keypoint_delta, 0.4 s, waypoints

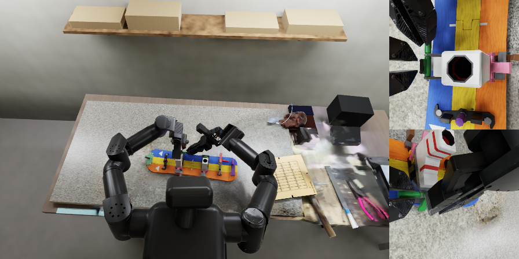R -35 1286 644, -75 66 -11, 8 26 96, 10. L -83 1274 671, 2 98 17, -100 0 8, 15. Camera 1344, 0 85 53, 100 0 0

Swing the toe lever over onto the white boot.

R501502501500503510498498490 L500501501495500500504500500
